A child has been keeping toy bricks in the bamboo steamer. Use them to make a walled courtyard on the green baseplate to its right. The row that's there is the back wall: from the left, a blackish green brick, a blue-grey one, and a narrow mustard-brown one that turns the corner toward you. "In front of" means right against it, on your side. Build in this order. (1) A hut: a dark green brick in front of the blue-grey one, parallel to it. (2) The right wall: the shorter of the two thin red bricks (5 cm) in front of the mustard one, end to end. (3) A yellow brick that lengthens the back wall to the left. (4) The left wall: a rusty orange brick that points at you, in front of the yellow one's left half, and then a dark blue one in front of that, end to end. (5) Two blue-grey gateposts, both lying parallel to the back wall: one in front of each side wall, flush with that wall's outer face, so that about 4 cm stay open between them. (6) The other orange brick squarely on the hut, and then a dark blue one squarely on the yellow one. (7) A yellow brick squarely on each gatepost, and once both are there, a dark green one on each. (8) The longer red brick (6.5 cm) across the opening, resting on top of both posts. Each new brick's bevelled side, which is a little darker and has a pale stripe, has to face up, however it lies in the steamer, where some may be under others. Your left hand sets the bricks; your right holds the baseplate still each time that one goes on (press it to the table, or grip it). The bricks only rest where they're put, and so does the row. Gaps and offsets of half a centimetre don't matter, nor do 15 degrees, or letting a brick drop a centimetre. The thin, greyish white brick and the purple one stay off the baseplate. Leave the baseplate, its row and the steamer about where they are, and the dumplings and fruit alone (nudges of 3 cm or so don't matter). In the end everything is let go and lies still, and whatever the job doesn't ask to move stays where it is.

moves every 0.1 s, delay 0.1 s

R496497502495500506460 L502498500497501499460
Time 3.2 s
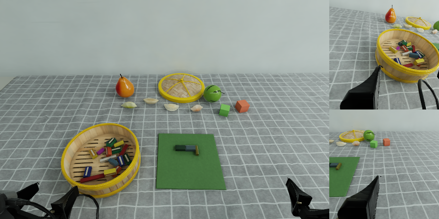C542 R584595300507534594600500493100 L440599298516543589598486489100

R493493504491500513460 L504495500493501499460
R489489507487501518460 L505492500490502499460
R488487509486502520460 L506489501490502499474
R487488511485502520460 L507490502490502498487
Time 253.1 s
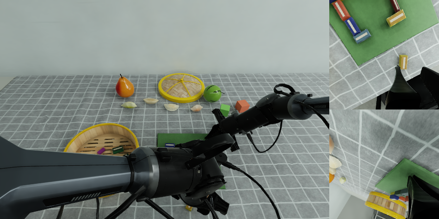C542 R538623350439579509530534411000 L518614298508599514587500450038

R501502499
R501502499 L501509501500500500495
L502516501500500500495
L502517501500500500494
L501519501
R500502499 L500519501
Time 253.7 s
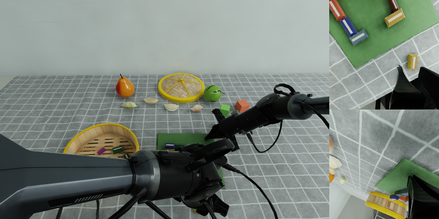C542 R538623350439579509530534411000 L519616298510599514586498449031

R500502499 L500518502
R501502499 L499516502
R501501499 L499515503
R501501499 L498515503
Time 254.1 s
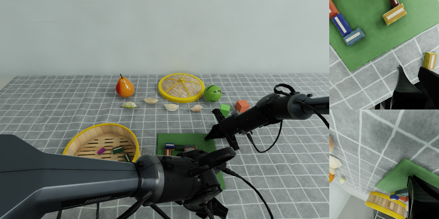C542 R538623350439579509530534411000 L520620297510599513586498449030

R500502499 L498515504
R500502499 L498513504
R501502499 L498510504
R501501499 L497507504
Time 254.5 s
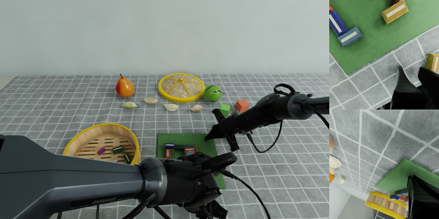C542 R538623350439579509530534411000 L520623297510599513586498449030

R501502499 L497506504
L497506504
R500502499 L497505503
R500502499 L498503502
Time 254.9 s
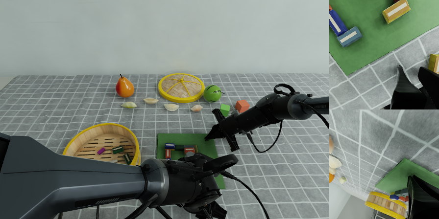C542 R538623350439579509530534411000 L520624298509599513586499449030

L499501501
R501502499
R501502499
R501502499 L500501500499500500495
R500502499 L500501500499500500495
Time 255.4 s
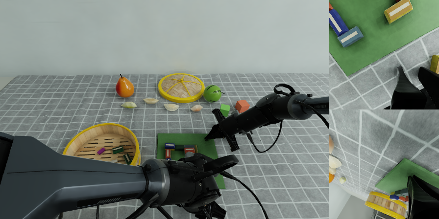C542 R538623350439579509530534411000 L520624298509599513586499449029

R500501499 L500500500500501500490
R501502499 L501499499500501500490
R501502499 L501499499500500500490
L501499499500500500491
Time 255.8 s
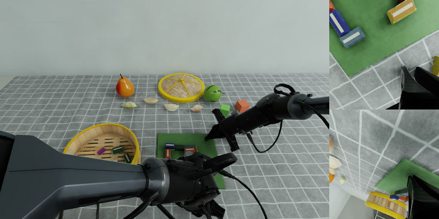C542 R538623350439579509530534411000 L519625299508599513587500450016

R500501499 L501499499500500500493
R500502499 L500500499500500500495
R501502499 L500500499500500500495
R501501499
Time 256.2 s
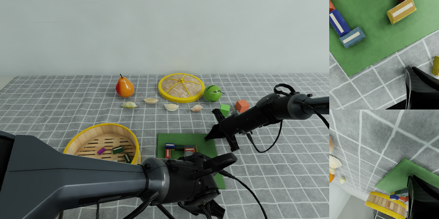C542 R538623350439579509530534411000 L519625299508599513587500450002

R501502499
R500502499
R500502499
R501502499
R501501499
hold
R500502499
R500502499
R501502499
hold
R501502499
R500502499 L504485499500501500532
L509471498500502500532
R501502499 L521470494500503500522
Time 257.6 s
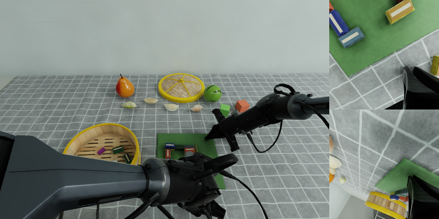C542 R538623350439579509530534411000 L520624298508599513586500449019

R501501499 L528476492500503500500
R501501499 L528485492
R501502499 L520501494499502500500
R501502499 L513509495
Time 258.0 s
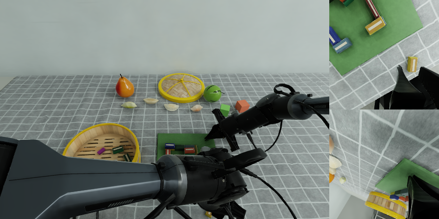C542 R538623350439579509530534411000 L528617296509599514584500446032

R500502499 L509512497
R500502499 L510510498
R500502499 L510508500
R501501499 L508506501
